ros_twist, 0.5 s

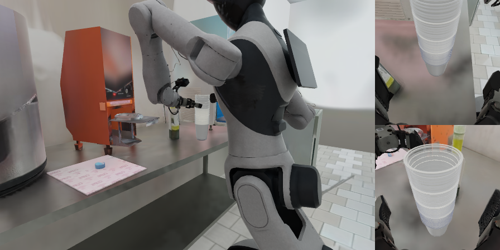R 327 -240 245, 63 78 -5, 78 -63 0, 119. L 347 -71 219, 7 -96 -26, -100 -7 -1, 120. Camera -350 797 335, 63 -75 -20, -77 -64 0

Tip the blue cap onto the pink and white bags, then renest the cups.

right_twist: {linear: {x: -0.008, y: -0.014, z: 0.007}, angular: {x: -0.01, y: 0.00, z: -0.03}}
right_gripper: {position: 0.120}
left_twist: {linear: {x: 0.000, y: 0.000, z: 0.000}, angular: {x: 0.00, y: 0.00, z: 0.00}}
left_gripper: {position: 0.120}
